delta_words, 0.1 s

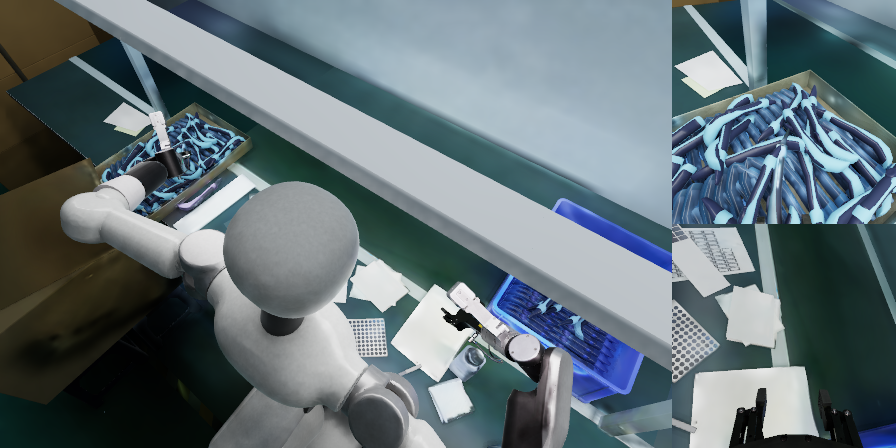R 296 905 363, -29 65 70, 71 -34 62, 50. L -572 1020 983, -26 61 74, 93 -3 36, 35. Camera 1165, 0 83 56, 100 0 0

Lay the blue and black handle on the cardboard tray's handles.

R right 0 open 1 L right 1 up 6 near 2 tipaway 0 open 1
